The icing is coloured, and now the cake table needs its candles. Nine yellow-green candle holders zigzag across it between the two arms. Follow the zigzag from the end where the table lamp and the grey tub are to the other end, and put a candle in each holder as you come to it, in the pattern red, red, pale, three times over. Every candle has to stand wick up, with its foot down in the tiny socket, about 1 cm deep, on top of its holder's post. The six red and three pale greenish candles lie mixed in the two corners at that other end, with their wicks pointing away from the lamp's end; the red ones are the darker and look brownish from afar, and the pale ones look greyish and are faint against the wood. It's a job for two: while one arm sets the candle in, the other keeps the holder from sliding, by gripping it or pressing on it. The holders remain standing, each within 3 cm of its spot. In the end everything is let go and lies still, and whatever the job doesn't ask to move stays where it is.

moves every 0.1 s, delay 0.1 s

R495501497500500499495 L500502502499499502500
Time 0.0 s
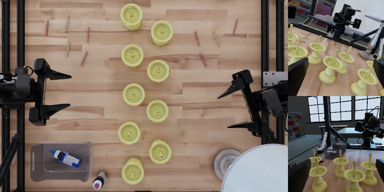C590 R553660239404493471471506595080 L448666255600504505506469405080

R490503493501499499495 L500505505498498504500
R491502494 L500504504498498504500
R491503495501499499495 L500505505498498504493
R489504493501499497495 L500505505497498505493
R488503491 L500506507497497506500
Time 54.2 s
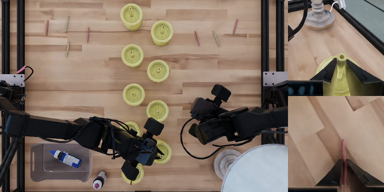C590 R548711241470593522550496586008 L515685203576550458452500412009

hold
R500498500500500500508
R500496500499500500506
R500491500499500499509
R499487500499500499507
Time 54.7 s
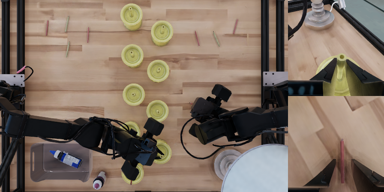C590 R548710241470593521550496586019 L515685203576550458452500412009

R499491499
R498491500497500495500
R497488501495500491500
R496487501493500489506
R497489502493500488506
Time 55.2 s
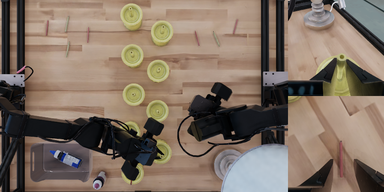C590 R547704242479596517551496586025 L515685203576550458452500412009

R497490501493500487507
R498491501493500487500
R499492500493500488505
R499493500493500488500
R498495500494500490500
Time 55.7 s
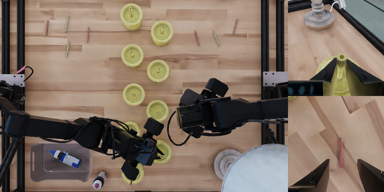C590 R546700242500600505551496586034 L515685203576550458452500412009

R499496500495499492500
R499498500497500496500
hold
hold
hold
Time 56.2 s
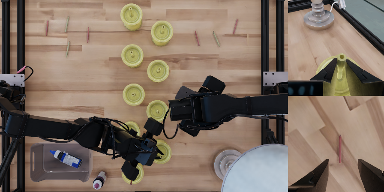C590 R546699243509600499550496587035 L515685203576550458452500412009

hold
R500503500500500500495
R500506500500500500495
R501509500500499500491
R501510499500499500494
R501510499
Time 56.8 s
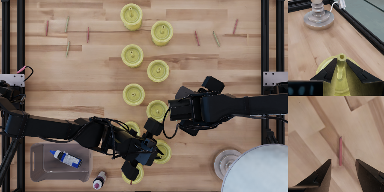C590 R546701243509600499550496587028 L515685203576550458452500412009

R500509500500500500494
R500508500500500500494
R500508500
R500507500
R501506500
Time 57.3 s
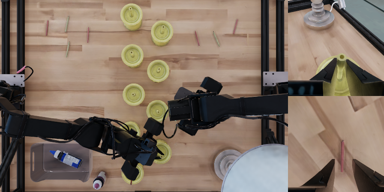C590 R546705242508600499549497587021 L515685203576550458452500412009

R501505500
R501506500
R500506500
R500504500
R501504500
